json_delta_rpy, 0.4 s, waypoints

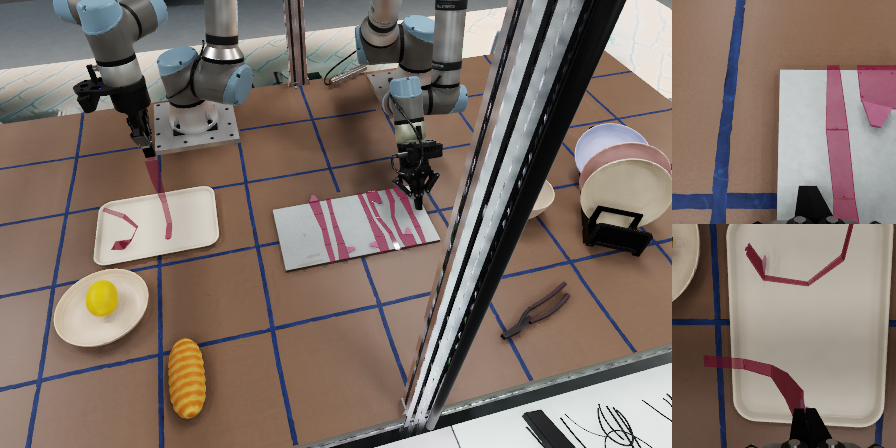R 408 -446 229, 14 1 -99, -99 1 -14, 2. L 542 183 24, 58 0 -81, 0 -100 1, 0. Camera 1324 -241 918, -65 16 -75, 25 97 0

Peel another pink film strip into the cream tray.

{"right": {"position": {"x": -34.5, "y": -94.4, "z": -100.0}, "rotation": {"roll": -0.4, "pitch": 0.1, "yaw": 0.0}, "grip": 0.00}, "left": {"position": {"x": 0.0, "y": 0.0, "z": -2.0}, "rotation": {"roll": 0.0, "pitch": 0.3, "yaw": 0.2}, "grip": 0.01}}
